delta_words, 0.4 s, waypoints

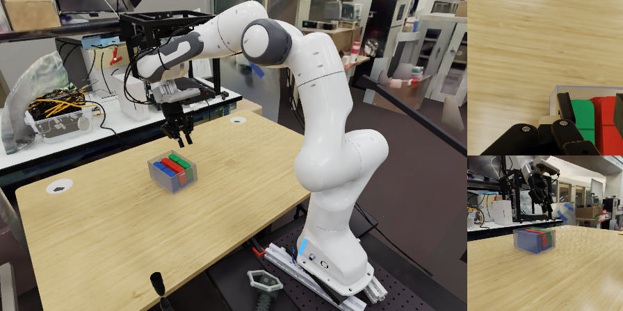R -182 518 878, 34 87 -37, -68 -5 -73, 33. Camera 693, 0 55 84, 100 0 0

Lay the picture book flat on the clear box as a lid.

R right 142 up 95 near 7 tipaway 23 cw 6 tipleft 19 close 1
